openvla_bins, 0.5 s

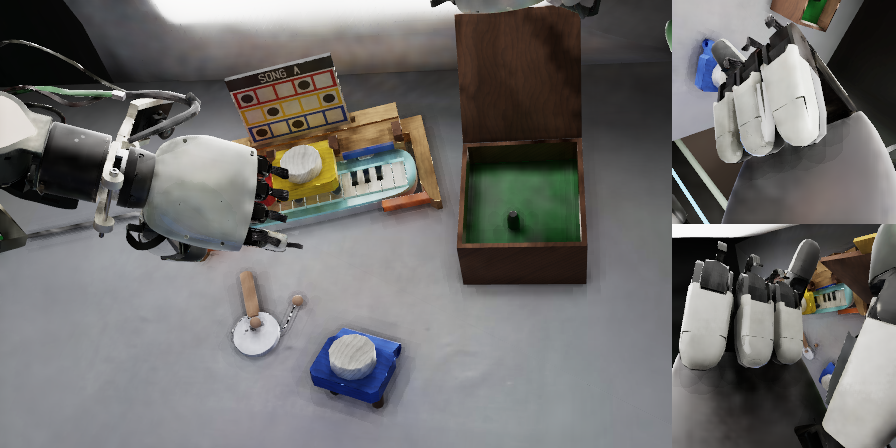R 167 -245 762, 26 17 95, 96 -2 -26, 42, tips 38 108 71, 42 40 77, 22 76 5, 36 77 -8, 48 76 -26. L -97 17 785, 16 73 66, 98 -8 -16, 56, tips 36 -108 67, 36 -25 70, 23 -70 6, 37 -68 -8, 51 -65 -21. Camera 719, -22 -59 -77

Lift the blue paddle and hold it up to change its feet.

128 128 128 128 128 128 133 128 128 128 128 128 128 128 128 128 128 128 128 128 128 128 175 157 111 128 155 162 166 128 128 128 128 128 128 128 128 128 128 128 128 128 128 128
